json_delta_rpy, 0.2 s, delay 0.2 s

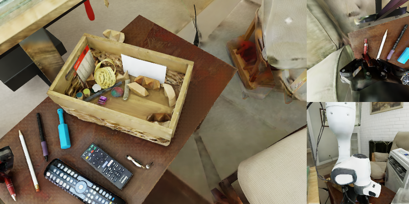R 329 -271 17, 0 -1 -100, 17 99 -1, 10. Camera 641 -85 545, -31 33 -89, 74 68 -1

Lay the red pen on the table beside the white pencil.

{"arm": {"grip": 0.27}}
